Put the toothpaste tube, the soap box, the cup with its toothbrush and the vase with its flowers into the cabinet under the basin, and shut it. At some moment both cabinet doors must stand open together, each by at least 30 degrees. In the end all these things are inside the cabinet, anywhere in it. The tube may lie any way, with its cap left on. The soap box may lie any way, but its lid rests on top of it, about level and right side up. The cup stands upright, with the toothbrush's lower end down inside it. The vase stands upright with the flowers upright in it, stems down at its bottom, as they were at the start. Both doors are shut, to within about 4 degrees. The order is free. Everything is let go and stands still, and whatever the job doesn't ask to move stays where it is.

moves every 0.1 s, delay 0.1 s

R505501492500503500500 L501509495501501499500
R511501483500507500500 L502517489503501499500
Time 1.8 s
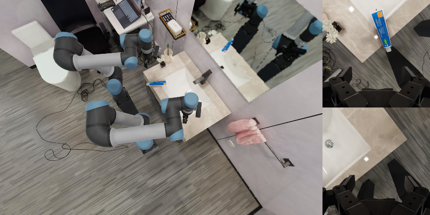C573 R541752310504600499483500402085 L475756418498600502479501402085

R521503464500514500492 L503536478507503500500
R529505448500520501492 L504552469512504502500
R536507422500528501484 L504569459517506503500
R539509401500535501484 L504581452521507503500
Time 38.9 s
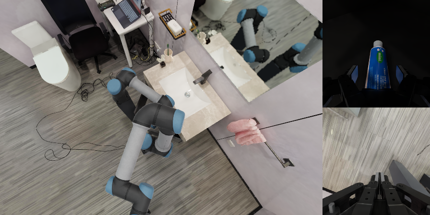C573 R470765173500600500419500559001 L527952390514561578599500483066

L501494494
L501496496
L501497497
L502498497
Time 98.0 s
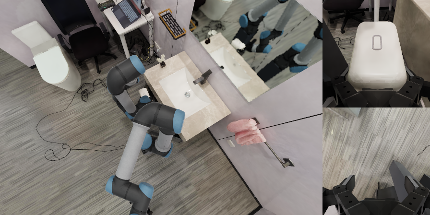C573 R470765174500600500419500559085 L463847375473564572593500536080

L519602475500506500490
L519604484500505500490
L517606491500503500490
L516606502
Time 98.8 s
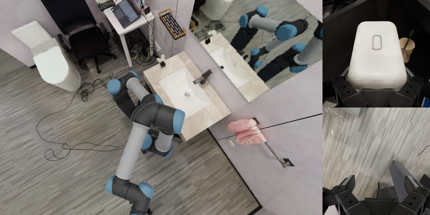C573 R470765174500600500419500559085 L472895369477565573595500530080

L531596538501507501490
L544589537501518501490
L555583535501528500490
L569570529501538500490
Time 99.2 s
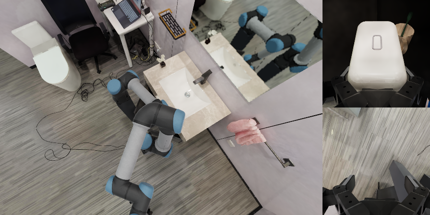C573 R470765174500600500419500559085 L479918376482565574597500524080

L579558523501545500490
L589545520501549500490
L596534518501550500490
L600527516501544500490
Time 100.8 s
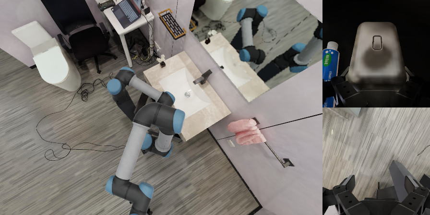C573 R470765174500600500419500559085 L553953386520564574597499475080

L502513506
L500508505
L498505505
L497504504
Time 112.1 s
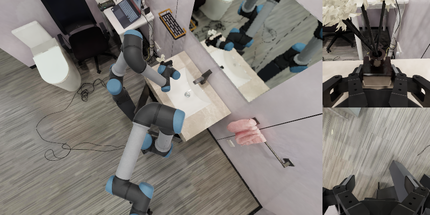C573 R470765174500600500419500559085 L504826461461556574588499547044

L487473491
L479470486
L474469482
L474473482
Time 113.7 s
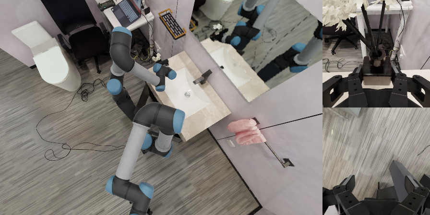C573 R470765174500600500419500559085 L494814455461556573588500547044

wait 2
L495501491
L490500482
L479500462500499500490
L470500446
L461500430
L455500419500498500490
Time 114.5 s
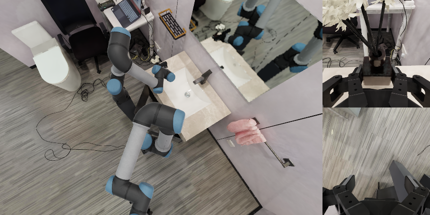C573 R470765174500600500419500559085 L490814447461556573588500547044

L451502413
L448503410
L447507409
L447511409
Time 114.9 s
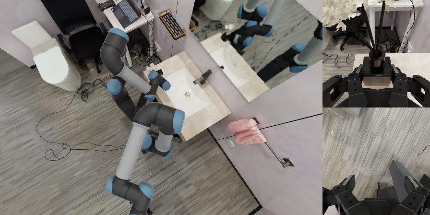C573 R470765174500600500419500559085 L479815426460556572587500548044

L450522411
L452532413
L458548420500502501490
L463561427500503501490
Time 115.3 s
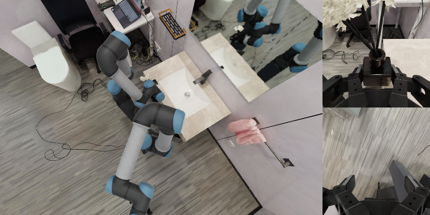C573 R470765174500600500419500559085 L467819405460556572587500549044

L472575438500505501490
L480585448501506500490
L489593459501506500490
L496599467501506500490
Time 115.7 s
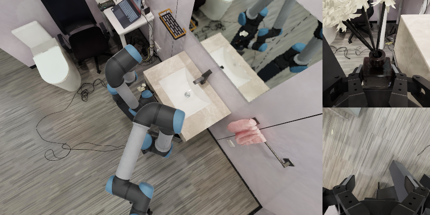C573 R470765174500600500419500559085 L460836388462556574589500546044

L502603476500506500490
L506605481500506500490
L510607487500506500490
L512607491500506500490
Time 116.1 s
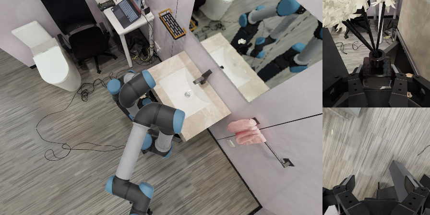C573 R470765174500600500419500559085 L461860381466556576591500541044

L515607497500505500490
L517607501500505500490
L519607509500505500490
L520606515500504500490
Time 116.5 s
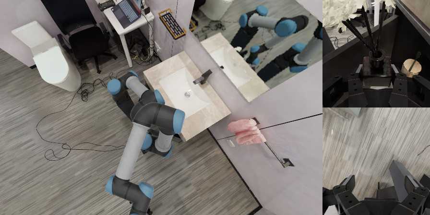C573 R470765174500600500419500559085 L464885379470556577593500537044

L522604524501505500490
L523602531501505501490
L525599538501508501490
L527597542500511501490
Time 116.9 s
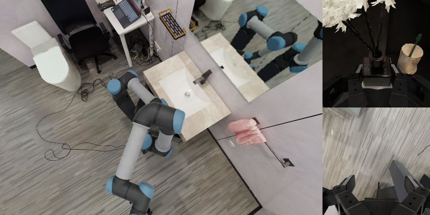C573 R470765174500600500419500559085 L470910383473556578594500533044

L534594543500515500490
L541591542500517500490
L552584538500516500490
L562577534501513500490
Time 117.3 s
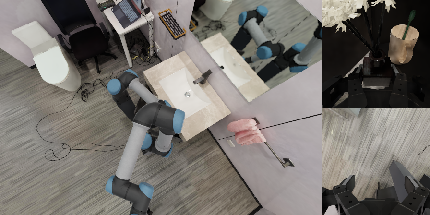C573 R470765174500600500419500559085 L479933392482556581597500522044

L566562531501508500490
L567549530501503500490
L557539526
L546534522501500500490
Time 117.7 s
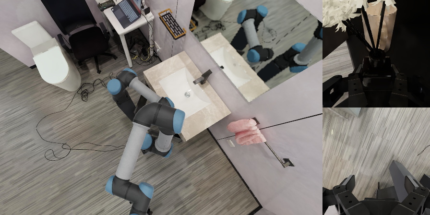C573 R470765174500600500419500559085 L494949399488556582599500514044

L532528516
L521525511500502500490
L511517507
L505512505
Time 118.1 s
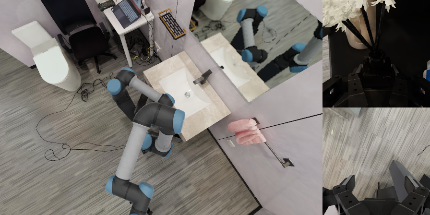C573 R470765174500600500419500559085 L504956402489556582599499514044

L501507504
L499504504
L498503503
L498502503
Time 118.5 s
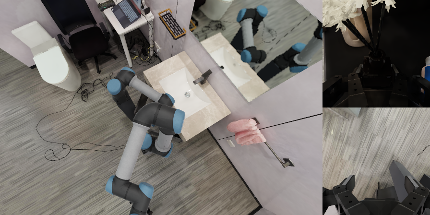C573 R470765174500600500419500559085 L505957402490556582599499513044

L498502503
L499501502
hold
hold
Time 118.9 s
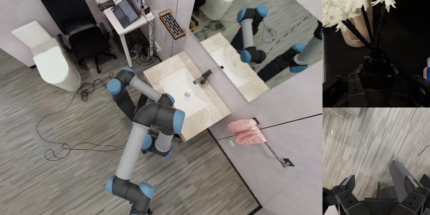C573 R470765174500600500419500559085 L505958403490556582599500513044

hold
hold
hold
L500499499500500500514
L500499499500500500514
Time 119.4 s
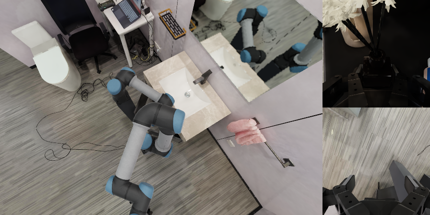C573 R470765174500600500419500559085 L505958403490556582599500513044

L500499499500500500514
L500499499500500500514
L501496494500500500508
L502493489
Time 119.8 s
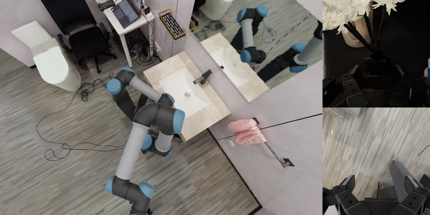C573 R470765174500600500419500559085 L504958403490556582599500513058

L503488482
L504485477
L504484476
L504485477
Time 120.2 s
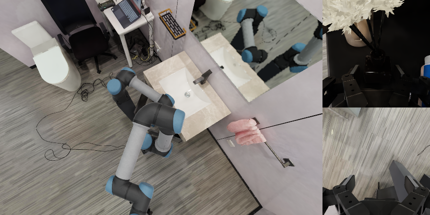C573 R470765174500600500419500559085 L505956400490556582599500513058

L503488483
L503492488
L502495493
L501498496
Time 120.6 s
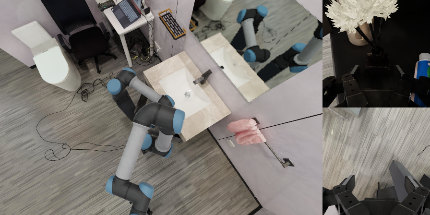C573 R470765174500600500419500559085 L505953396490556582599500513058

L501499497
L501499498
L501499498
hold
hold
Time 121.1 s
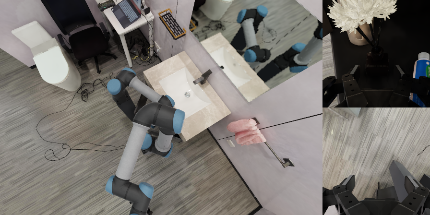C573 R470765174500600500419500559085 L506952395490556582599500513058

hold
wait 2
L495498496496499498500
L491495491491499495500
L477487478482497490500
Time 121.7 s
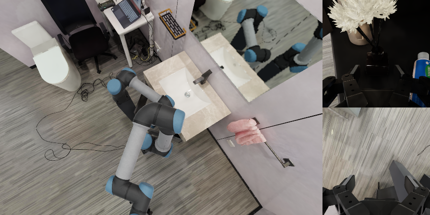C573 R470765174500600500419500559085 L505952395490557582599499513058

L464480467476496485500
L447467459475491484500
L435455454477485485500
L429439459482479488484
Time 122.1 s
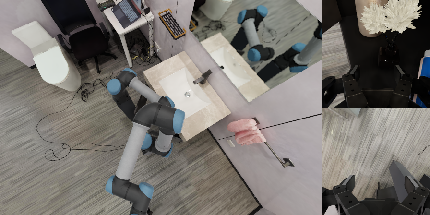C573 R470765174500600500419500559085 L497948388493570571598492518058

L427427466487474492484
L430416475492472495462
L433409482495471497462
L437404488497470499460
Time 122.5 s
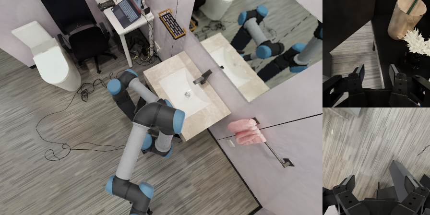C573 R470765174500600500419500559085 L480932380486579559592488538043

L441400492498470499460
L446397498498470500472
L450395503498469500480
L452395511497468501494
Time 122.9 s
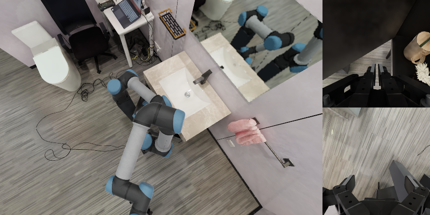C573 R470765174500600500419500559085 L466908377473581552580488559004

L453396519496467501500
L446409528497467503500
L439421535498467504500
L433444538500470506499
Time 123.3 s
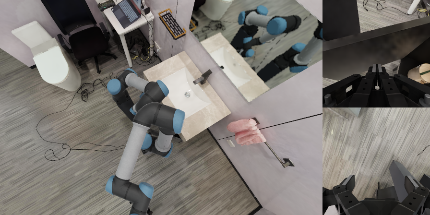C573 R470765174500600500419500559085 L455883381460582541561491579001

L430463539501473507499
L439488532502478506499
L448507524503483505499
L466525515502489504499
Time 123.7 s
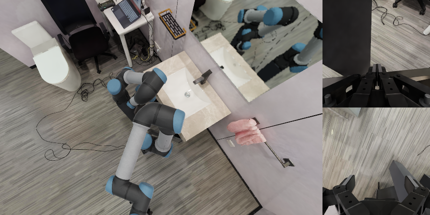C573 R470765174500600500419500559085 L439873390448579531542493590001

L481537508502494502499
L493537504501497502499
L501534501
L509524498500499500499
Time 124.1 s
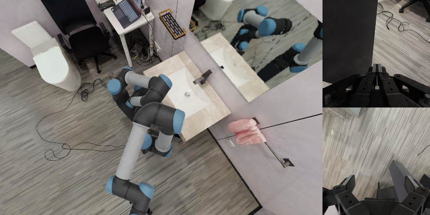C573 R470765174500600500419500559085 L434880393444578528536492593001

L514515496500500499499
L521509494499504496499
L525506494499508493499
L530504493499514491499
